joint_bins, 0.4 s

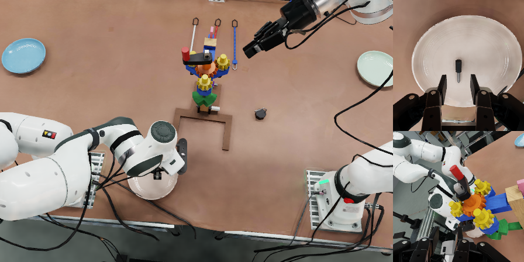R joints 29 -27 6 -127 62 98 -53, 218 -86 535, -43 74 -52, 80 5 -60, 31. L joints -6 -37 -90 -154 -54 128 35, 12 183 76, -2 16 -99, -100 -9 1, 37. Camera -283 21 1153, 39 2 -92, 8 -100 1

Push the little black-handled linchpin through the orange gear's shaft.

128 128 128 128 128 128 128 87 118 130 125 115 104 149 145 106
